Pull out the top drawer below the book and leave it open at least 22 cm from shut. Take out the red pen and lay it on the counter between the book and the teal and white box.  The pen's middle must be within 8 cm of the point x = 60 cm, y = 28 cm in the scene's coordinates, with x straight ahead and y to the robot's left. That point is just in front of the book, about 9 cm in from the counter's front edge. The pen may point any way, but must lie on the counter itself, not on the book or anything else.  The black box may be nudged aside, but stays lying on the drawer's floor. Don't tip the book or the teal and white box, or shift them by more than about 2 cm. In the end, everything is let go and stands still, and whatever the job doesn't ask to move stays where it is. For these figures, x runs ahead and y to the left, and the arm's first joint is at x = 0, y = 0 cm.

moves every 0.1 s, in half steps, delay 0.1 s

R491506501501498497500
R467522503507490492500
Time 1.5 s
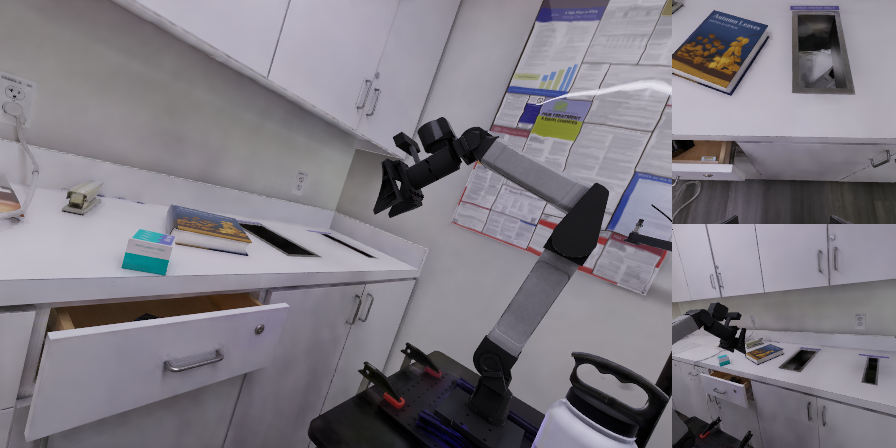C507 R534508449443568547565502576074

R429550502515480482500
R387586496526468469500
R351632487534458455500
R336672468544452444500
R333694440554448438500
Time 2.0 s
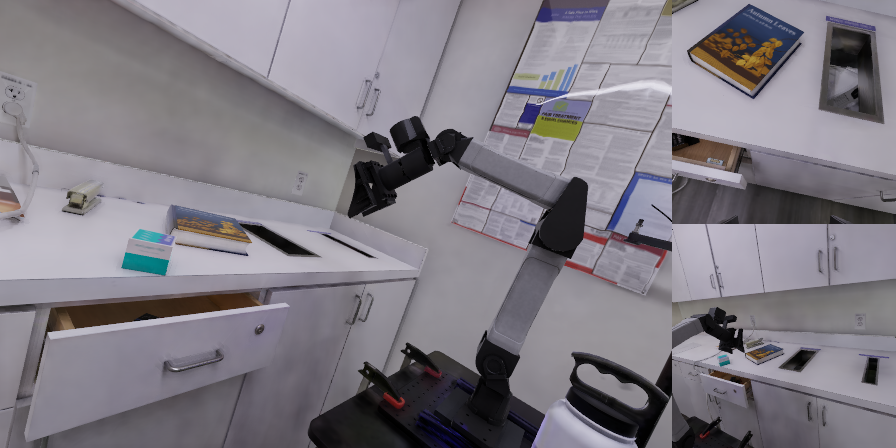C507 R512521443442569542544484588074

R340700408567442440500
R357698377575438447500
R386694356580436451500
R419684346582438457500
R451668348581442464500
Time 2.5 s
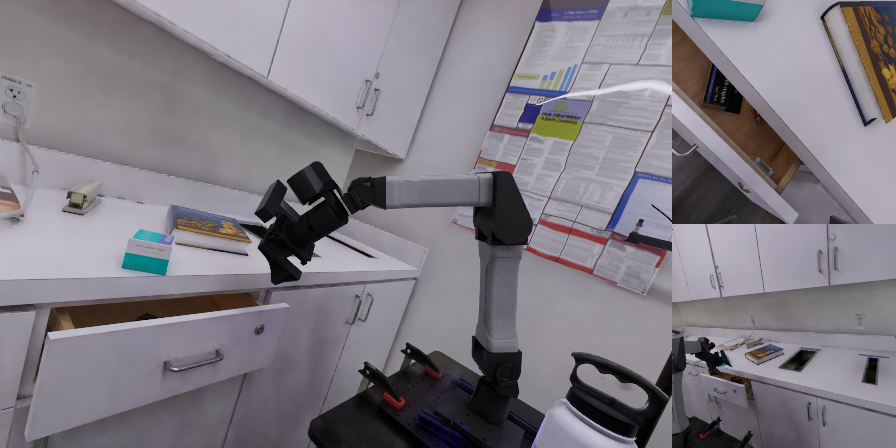C507 R483559410445571544489442581074

R482650362578448471500
R504626387570458478500
R515598419560468484500
R518568459545482490500
R516542495531492494500
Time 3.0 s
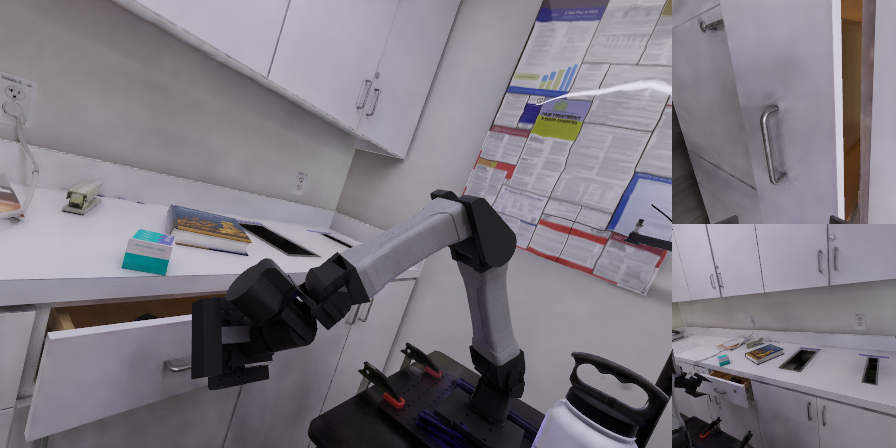C507 R480580381437561548460421547074

R515528517522500494500
R516530523518502492500
R520536523515502489500
R521538520514502487500
R523540519513500486500
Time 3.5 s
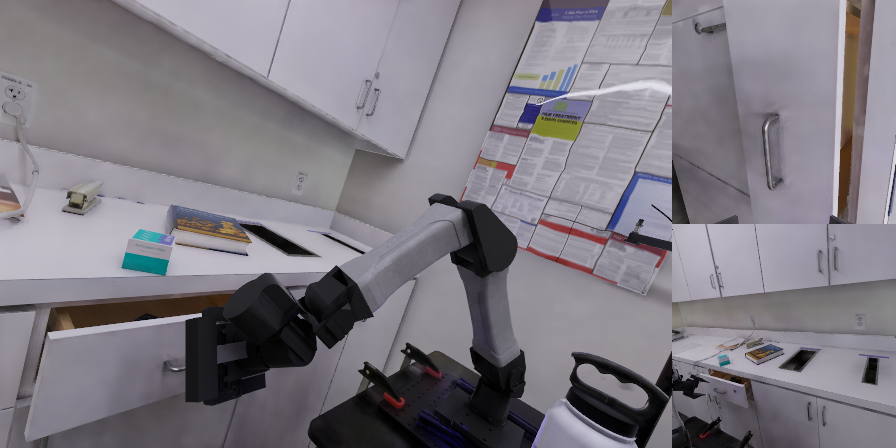C507 R479579381435556551462418543074

R522540517511500487500
R518530515507500489500
R508514509504500495500
hold
R497494499
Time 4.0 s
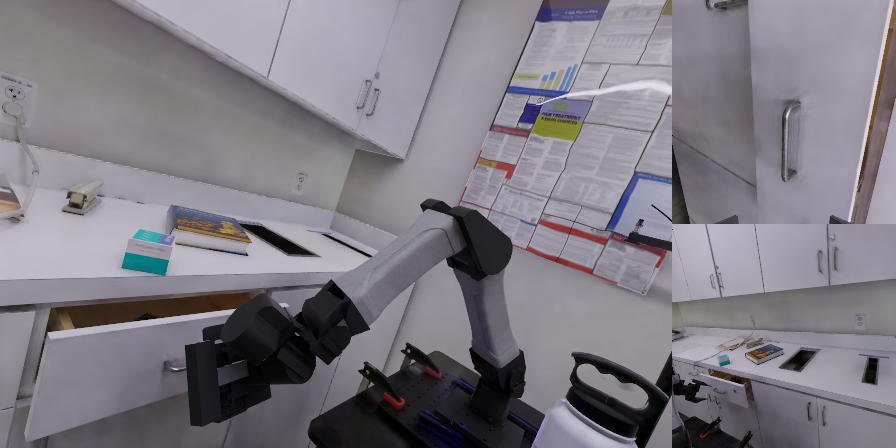C507 R482584384439558554457418538074

R497496499
R497496499
R499496498
R499496498
hold
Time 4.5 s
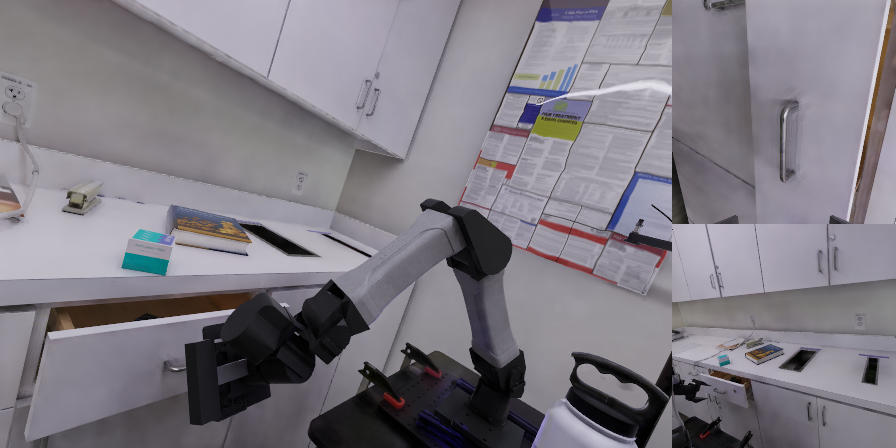C507 R482584384438557554457418538074

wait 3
R477516509503500505467
R456534516508500509467
R441548523511500515481
R447546520512500512500
R446528515507500512500
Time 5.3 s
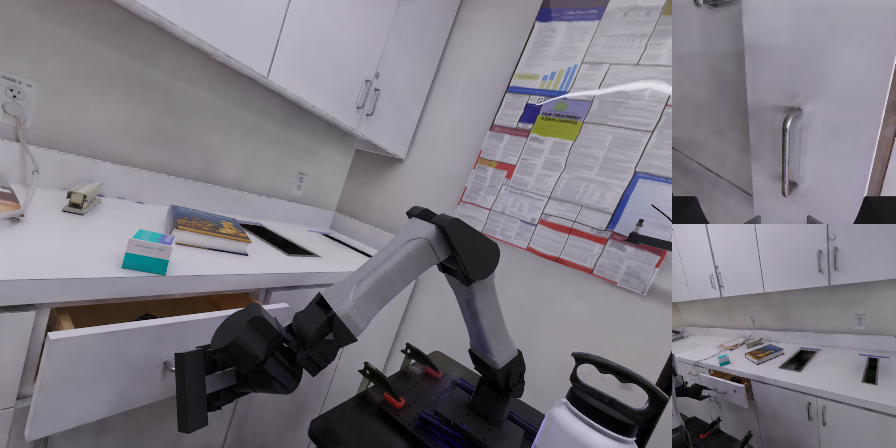C507 R478592388437554557459416535043

R442508511504500514500
R438498508502498515500
R448502510502498511500
R462510510501498506500
R469514506
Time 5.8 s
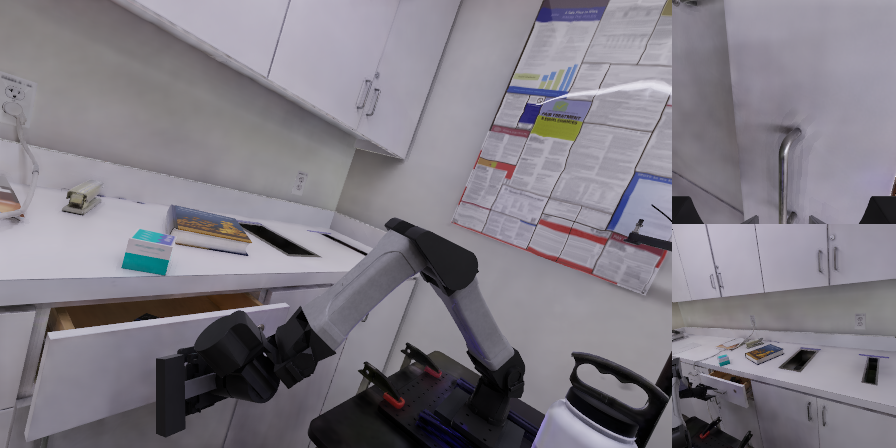C507 R471594391435549558464413533040

R471514503
R470514501499498503500
R470512501
R470514501499498503500
R477512500
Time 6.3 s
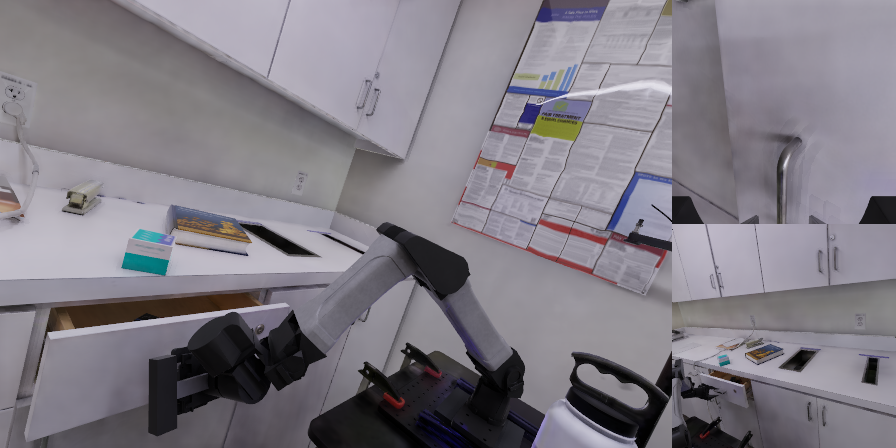C507 R468596393435548559465412533040

R479510496
R484508493
R484506493
R484508493
R484508493
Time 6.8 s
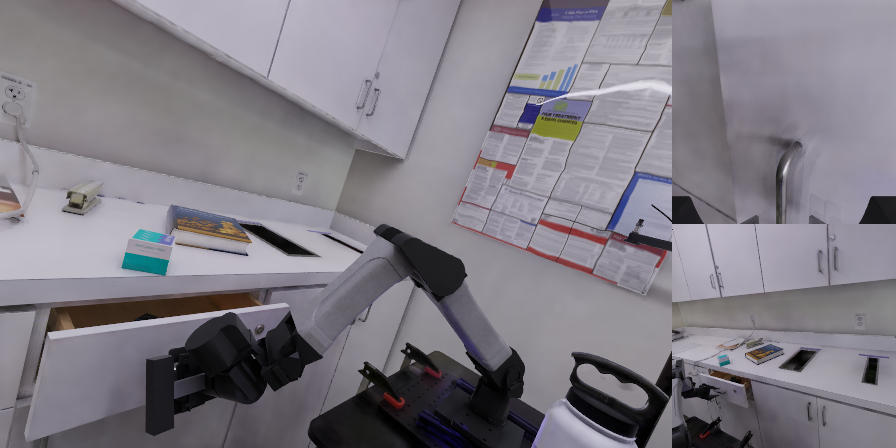C507 R467596393435548559465412532040

R487506494
R494506497
R496504498
R498504497
R498504497
hold
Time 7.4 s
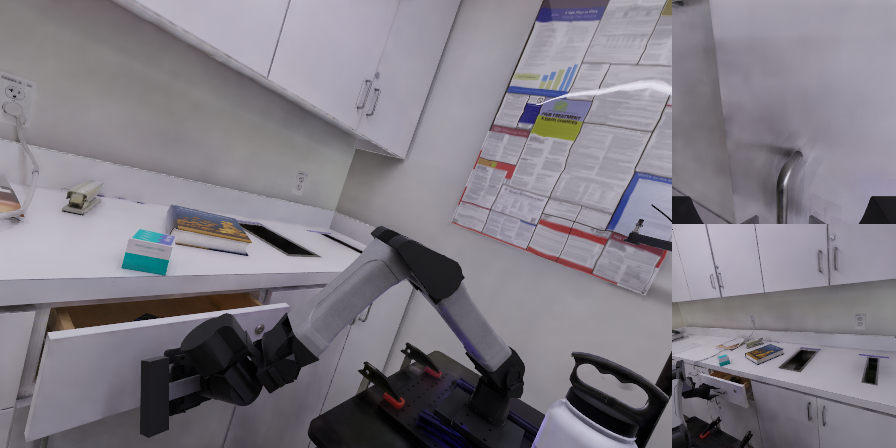C507 R466597393434547558465412532040

hold
hold
hold
R500500500500500500460
R500500500500500500460
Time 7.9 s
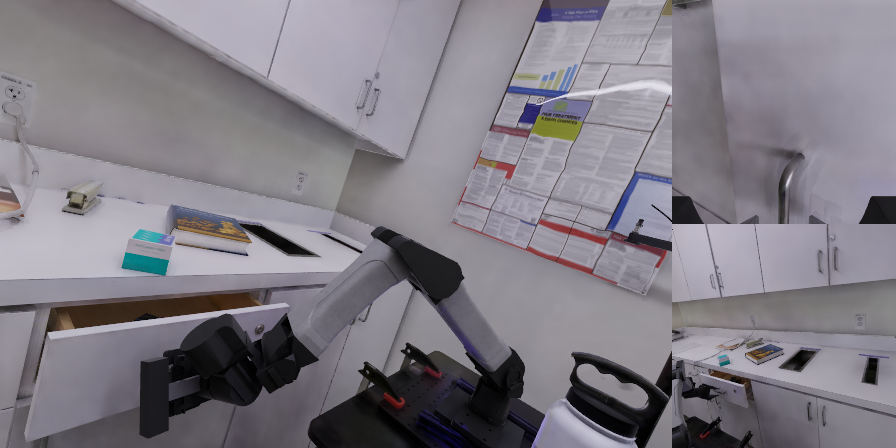C507 R466597392434548558465412533027

R500498500500500500474
R500498500501500502494
R500498500501500502494
R500498500501500502494
R517498485
R534498471
R557500455
R580500442
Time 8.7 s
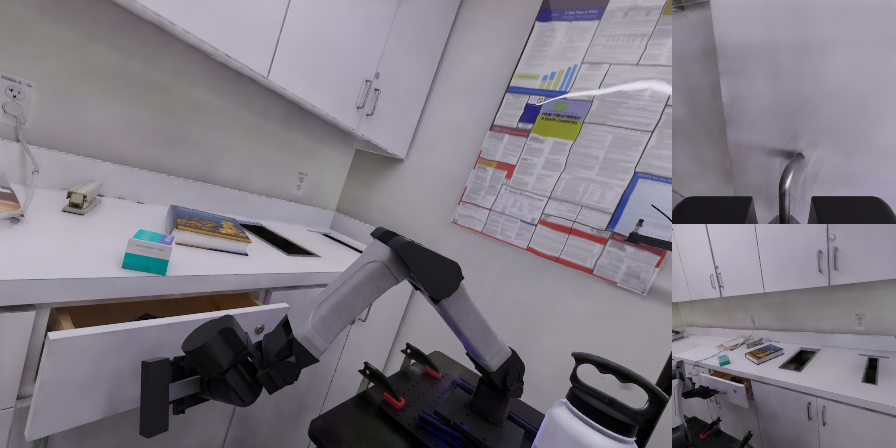C507 R466597392432546557468411533006

R599500428501502495494
R609502420500502493494
R610500419500502493495
R607500422499502491495
R605502423498500492495
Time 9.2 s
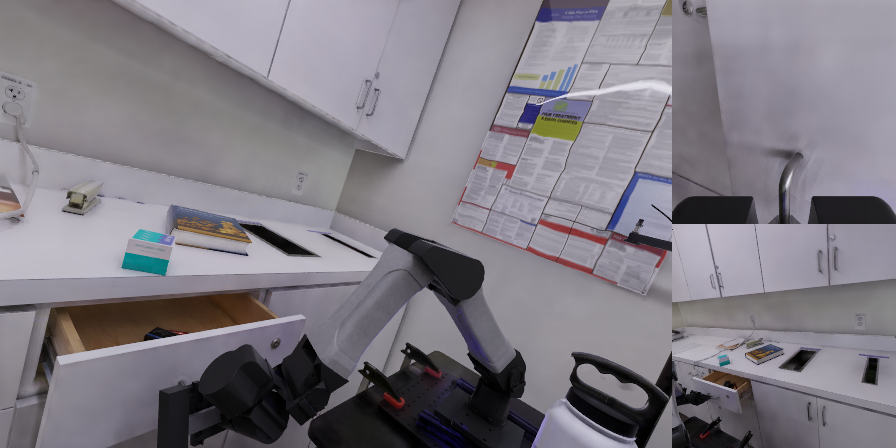C507 R480597380432544559469410531006

R605500425498500492495
R599500428498498492495
R581500444497498490495
R573498451495498491495
R565498457495496491495
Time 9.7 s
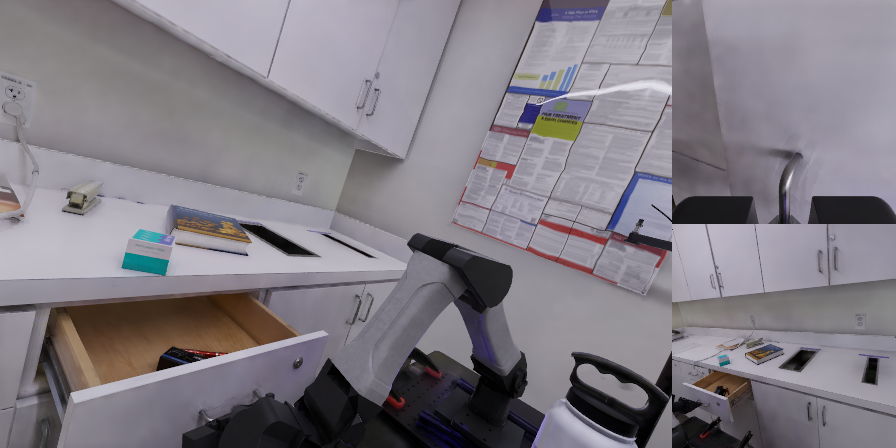C507 R492597370433542561470409530006

R562498459495496491495
R558498461495496491495
R556498465495496491495
R551498468495496491495
R547498473495496491495
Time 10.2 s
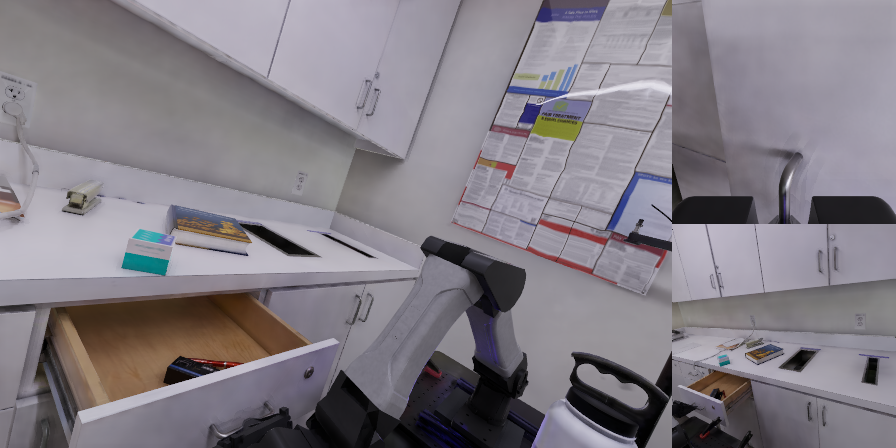C507 R497597366433542561470409530006

R543498475495496491495
R543498475495496491495
R543498475495496491495
R538498478495496491495
R534498483495496491495
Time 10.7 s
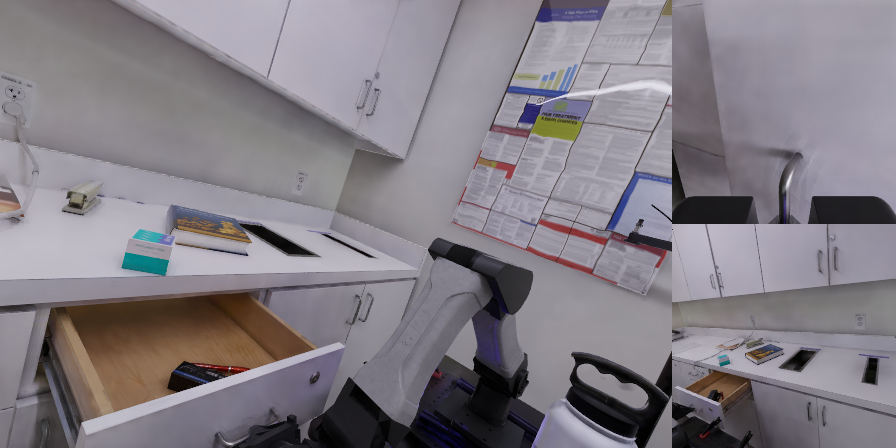C507 R500597364433542561470409530006

R530498485495496491495
R527498487495496491495
R527498487495496491495
R527498487495496491495
R526498489495498491495
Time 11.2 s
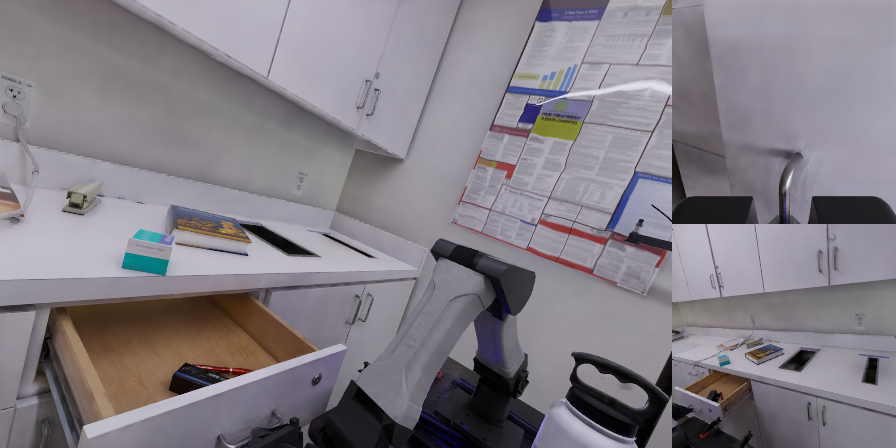C507 R501597362433543560470410531006

R521498492498498492495
R513498499
R506498506
R501498509
R499498510
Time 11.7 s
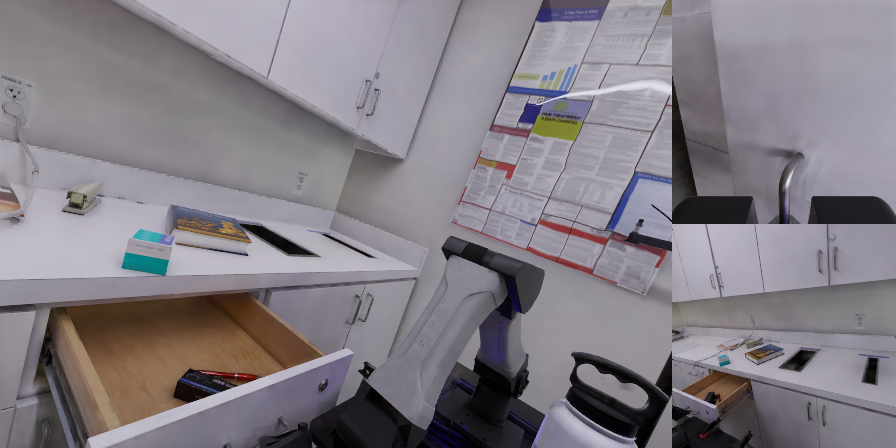C507 R504597360433547557467412533006

R499498510
R499498510
R499498510
R498498508
R500498507
R500498504
hold
R499500503502500499524
R499500503502500499524
R499500503502500499521
R491494496499500505500
R486494492496500509500
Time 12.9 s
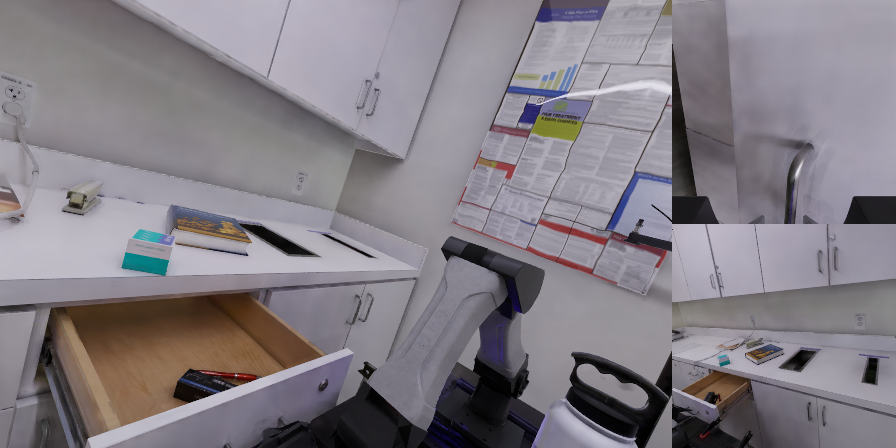C507 R506598362435548559462413530030

R486494492496502509500
R486494492494502510500
R488494491494502510500
R500484484487502510500
R512476477481504507500
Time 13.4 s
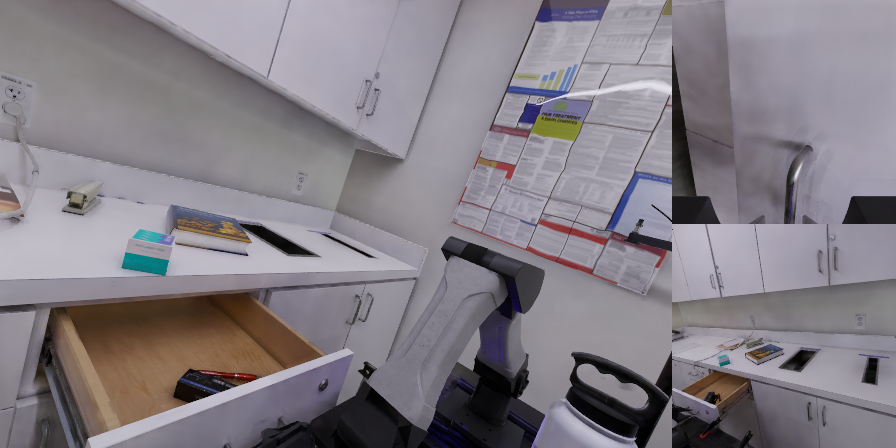C507 R505598361434548558463412531030

R521446481464506502506
R529422490452508498506
R532406502448508493506
R530408512445508488500
R527426531446508483500
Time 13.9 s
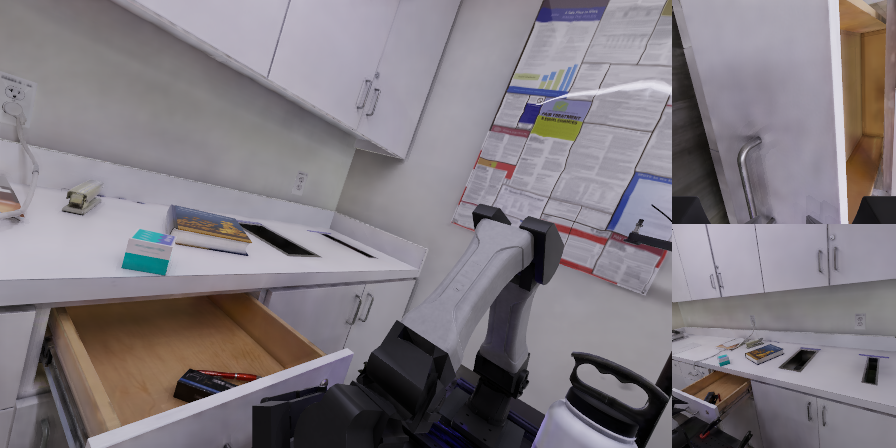C507 R506583358433558547468421552036

R530440543448508479500
R525462550449506476500
R518476554446502476500
R508498562449500476505
R502514566452498477505
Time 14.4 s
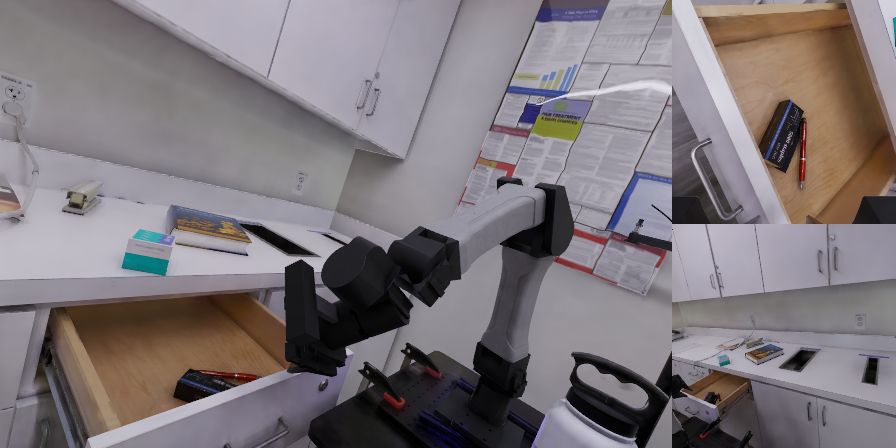C507 R503566371437573526473448581038

R502524547462494478500
R495526540461490481500
R487522538459490485500
R485516534461490488500
R476522539461492493500
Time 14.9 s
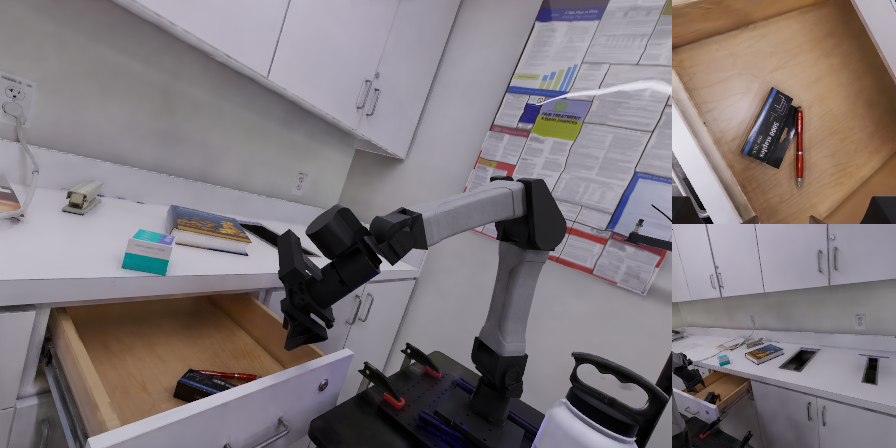C507 R500569386445583510474471592041

R467532535460492495500
R463538531461492497500
R467538515470490497500
R474544503476490495500
R478544494480490498500
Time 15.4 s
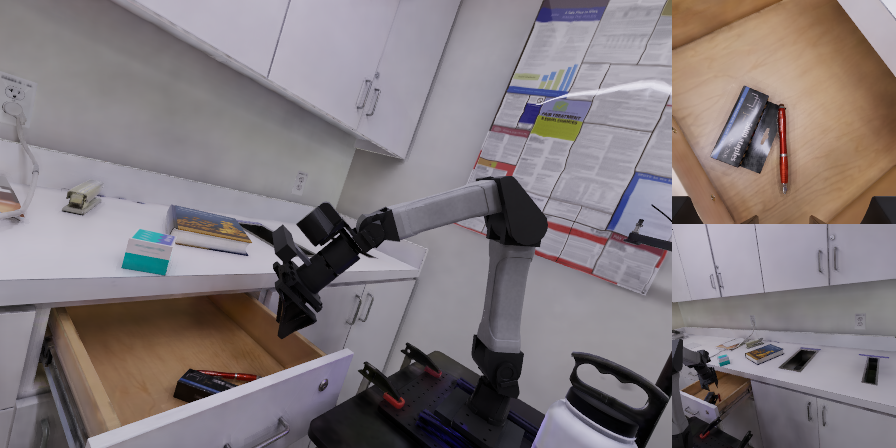C507 R496573397447584496475490596041

R477544497483490498500
R480544502485494497500
R483540507487496498500
R486536504489496497500
R486532499490496499500
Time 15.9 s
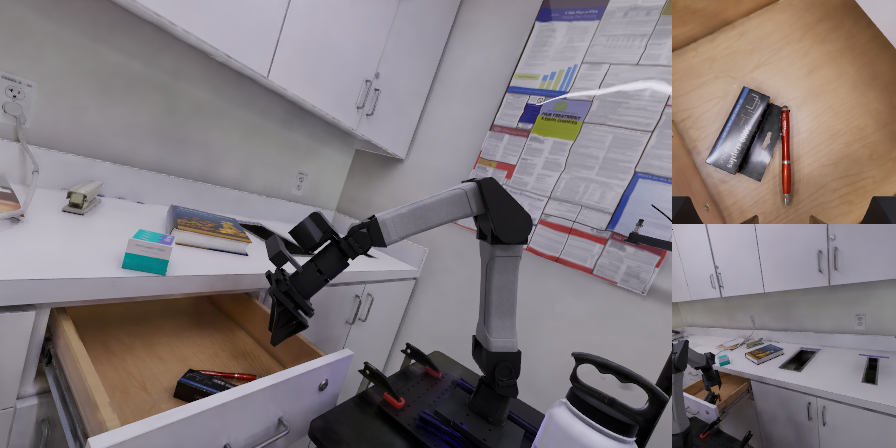C507 R494579398447584488473497596041

R487532501492496498500
R488532503492496498500
R488532503492496498500
R491528501494496497500
R491522496494496497500
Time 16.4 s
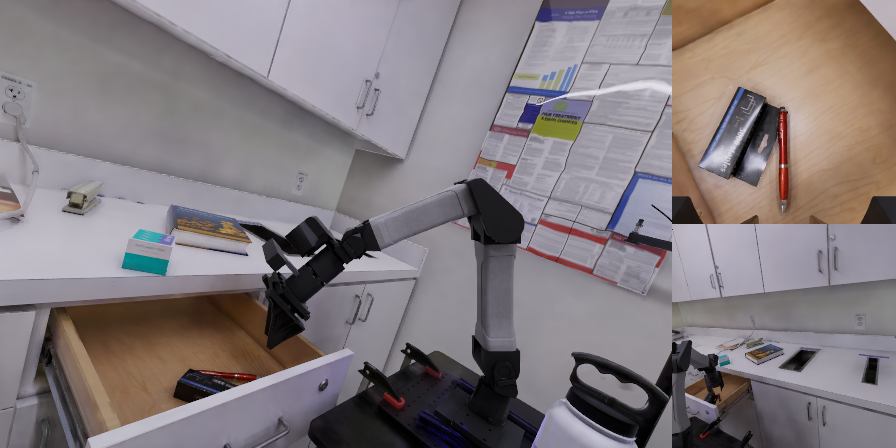C507 R493582400447583485473500596041

R493518495496496498500
R493518495
R494518497
R495518496
R497516495
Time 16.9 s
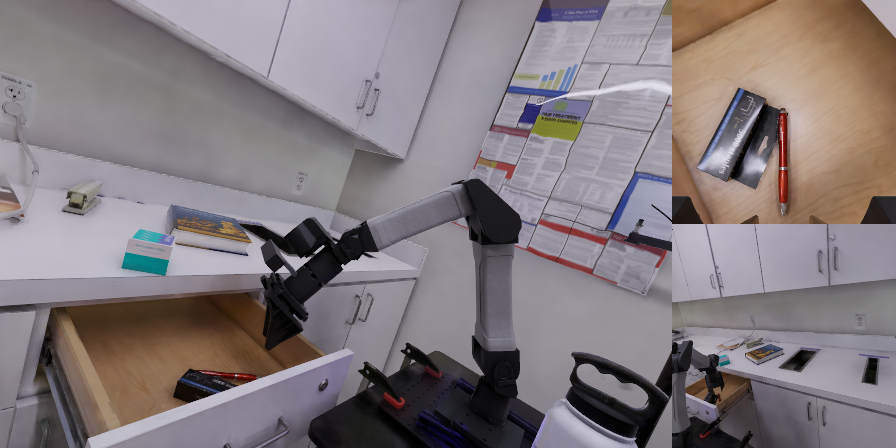C507 R492583399447583484472501596041

R498510497
hold
hold
hold
hold
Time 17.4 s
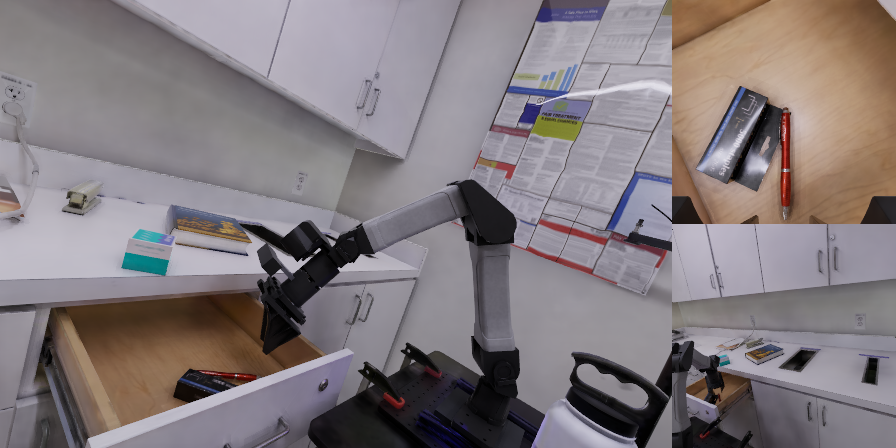C507 R492584399448584483472502596041

hold
R478518494
R455536487
R449540484
R458546483
R467538480
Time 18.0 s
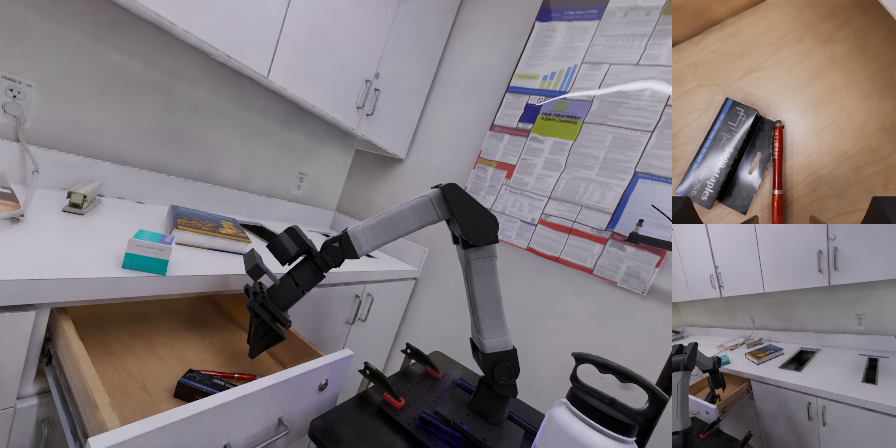C507 R485591399448584483471502596041

R468534481
R475528485
R484526488500506500500
R492524491500508500500
R495522491500506500500
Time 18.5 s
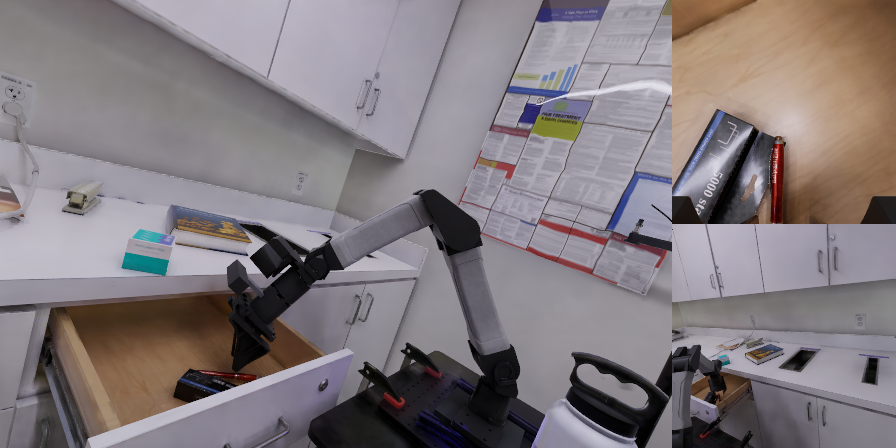C507 R481597398448583482470502595041

R497520490500506500500
R499522491502506499500
R501524490501506497500
R504526491501506497500
R507522492500506496500
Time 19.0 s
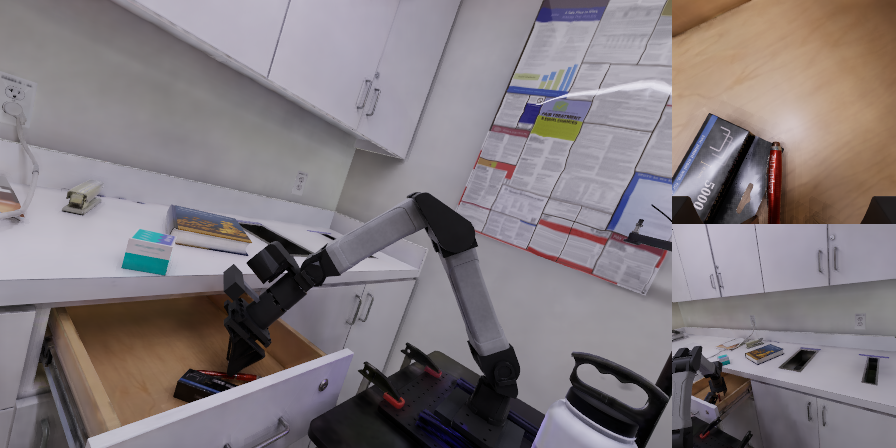C507 R479600397447583482470502595041

R507514492501506497500
R507510492501506497500
R509510492501506497500
R511510491501506495500
R511510491501506495500
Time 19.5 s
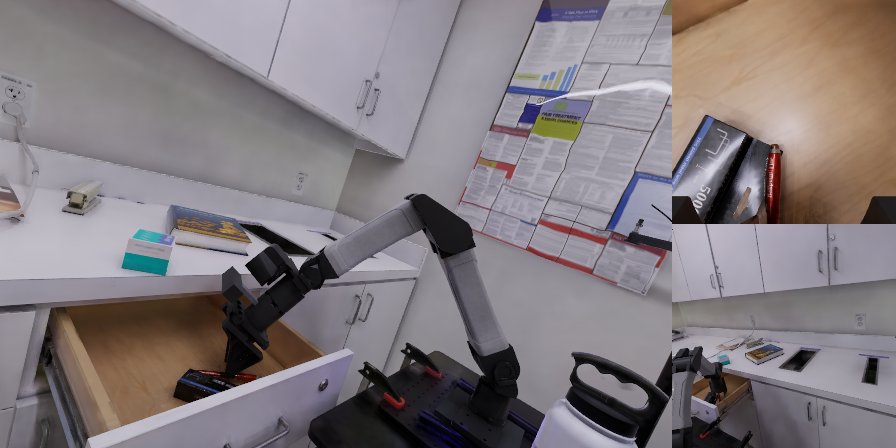C507 R479600397446582482471502596041

R512512493501504495500
R512510497501504495500
R512510505501504495500
R513510506
R512510505
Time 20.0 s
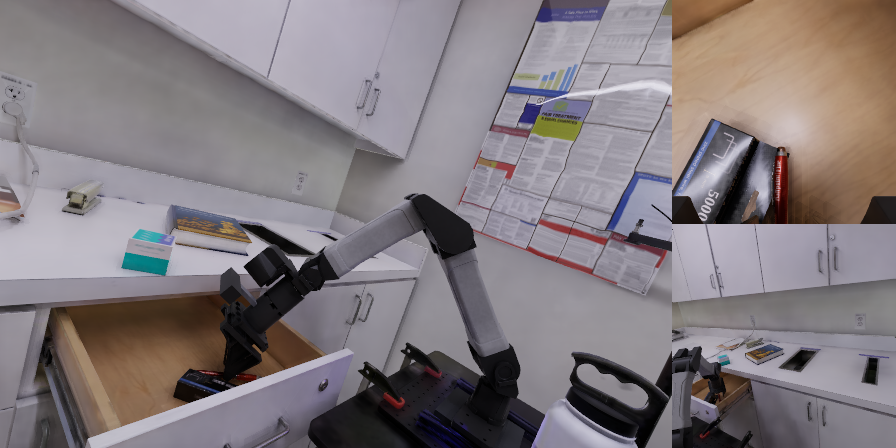C507 R479600396446583483472502596041

R511508503
R505504501
R503502501
hold
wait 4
R503500501500500500460
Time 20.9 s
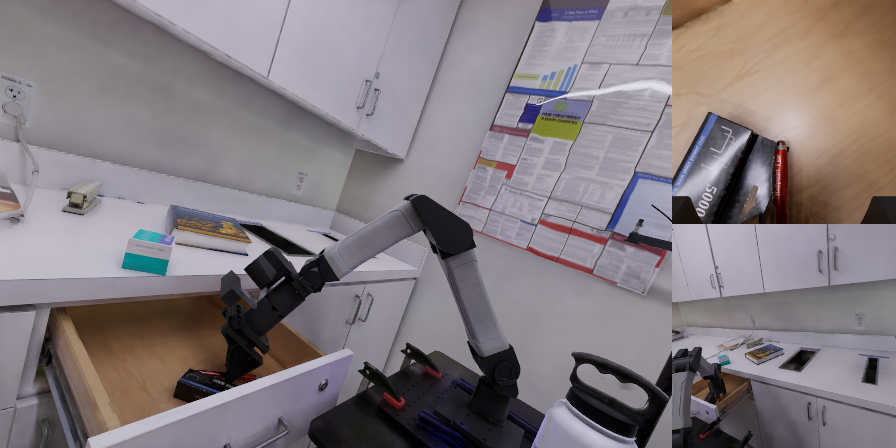C507 R480601396448584483473502596041

R500500500500498500460
R500498500500498500474
R500498500500498500491
R500498500500498500491
R500498500500498500491
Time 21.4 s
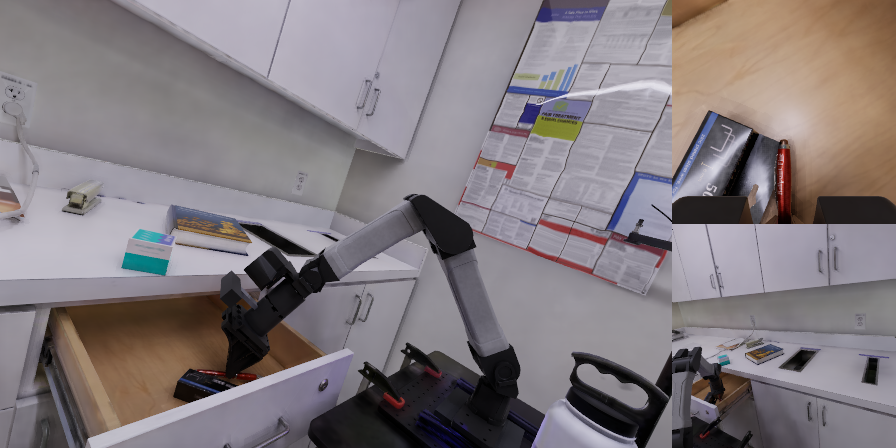C507 R480602396448584483473503596009

R500480500
R500460500
R497422502501500502491
R492382507
R475348517504504511491
R462356515504502519491
R453348523505504525491
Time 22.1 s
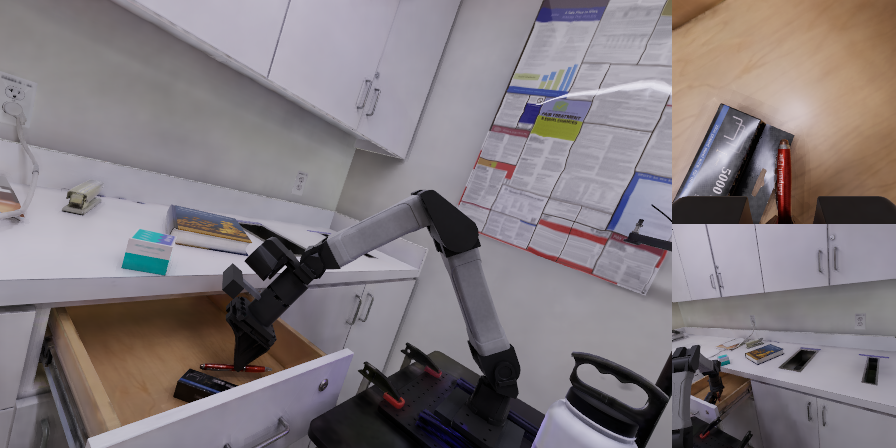C507 R481592396451586483473504596009

R456352532509506523491
R456348544510508522491
R451336551511510523491
R463360540509508523491
R466358541510508524491
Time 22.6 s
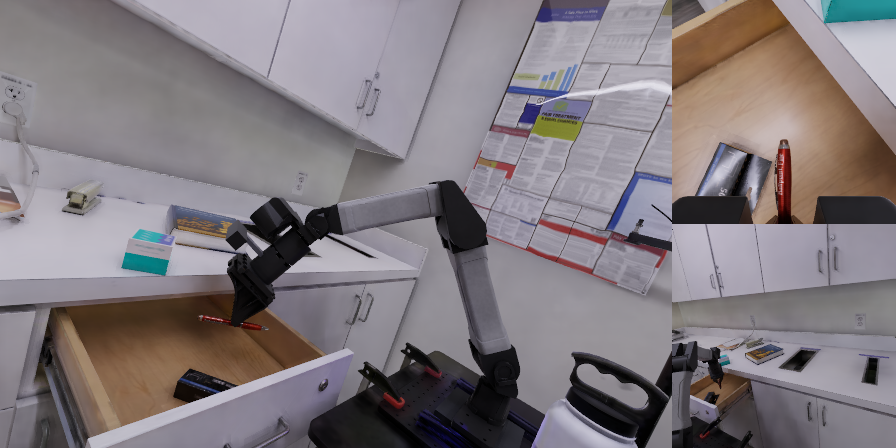C507 R473573401444582488477499597009

R484392528508504518491
R487414521506504515491
R491430517505502513491
R492434514505502513491
R487432514505502516491
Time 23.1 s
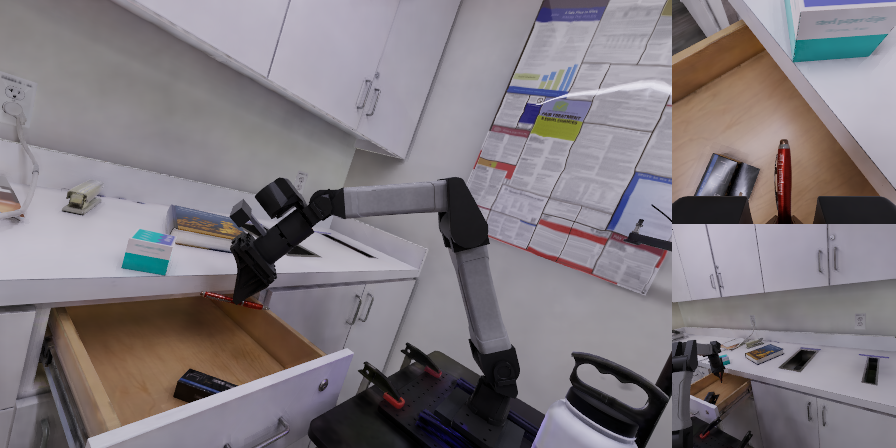C507 R472569403444582490478498598009

R485430514506500518491
R484434512506500518491
R486448508504500514491
R490472503502500508491
hold
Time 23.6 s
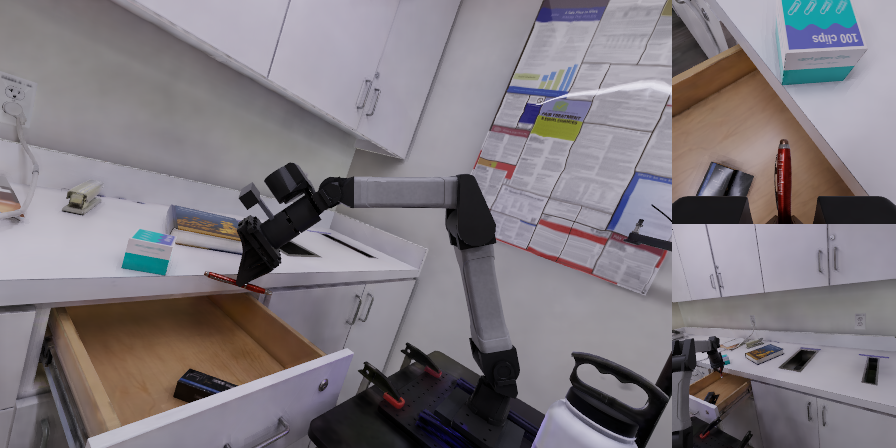C507 R470558405437577492479494598009

R500516500
R502518499
R502518499
R502518499
R502518499
R502518499
R502516499
R502516499
R502516499
R483502519501502502491
R465490539504506507491
R446474559506508510491
R453466550507508512491
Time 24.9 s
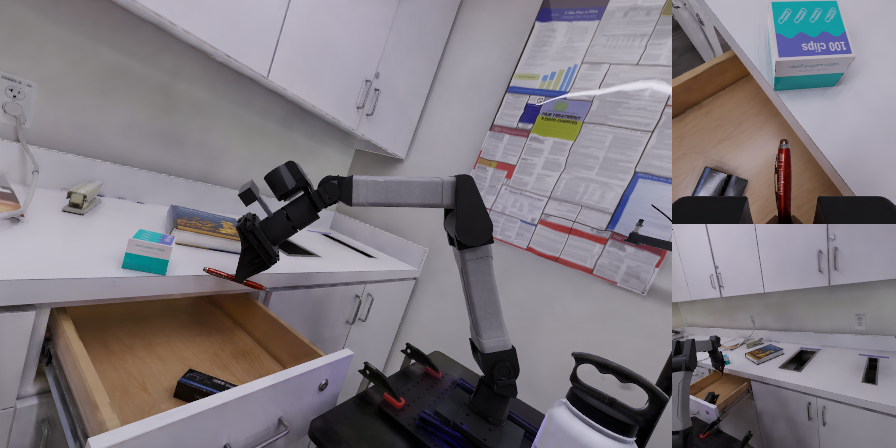C507 R467559409436577494482492598009

R451464551507506512491
R451474551506506510491
R440482560506506510491
R463492547506504506491
R467500551505504504491
